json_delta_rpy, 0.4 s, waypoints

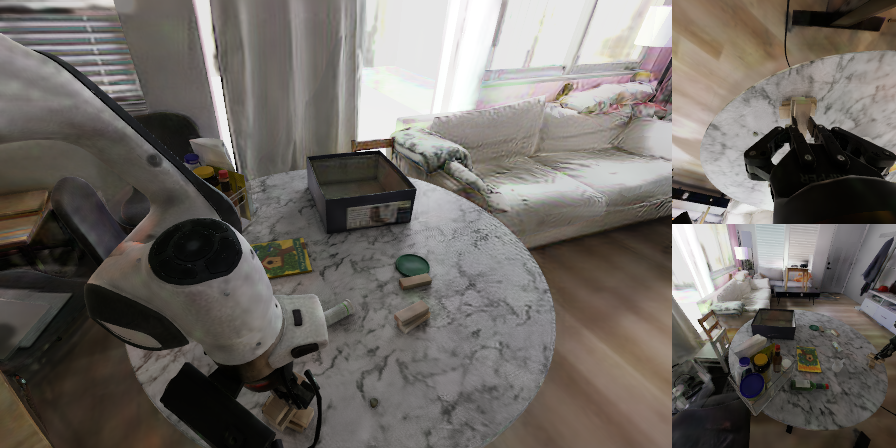R 392 -301 70, 20 1 -98, -5 100 0, 25. Camera 217 -514 573, 67 47 -57, 57 -82 1

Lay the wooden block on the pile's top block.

{"arm": {"position": {"x": 4.8, "y": -5.1, "z": -7.3}, "rotation": {"roll": -0.1, "pitch": 0.2, "yaw": 0.1}, "grip": 0.00}}
